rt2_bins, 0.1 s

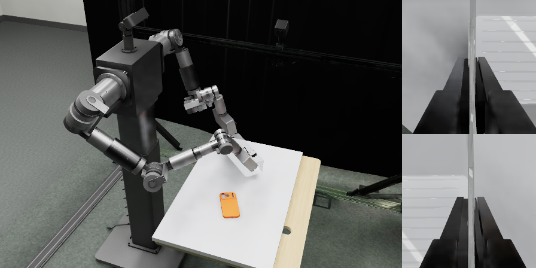R 595 15 92, 43 44 -79, 70 -71 -1, 2. L 419 196 95, 21 18 -96, 71 -71 2, 2. Camera 870 -1474 1298, -28 78 -56, 94 34 0

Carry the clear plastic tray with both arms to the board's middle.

0 126 124 130 128 128 125 255 127 127 130 128 128 125 255
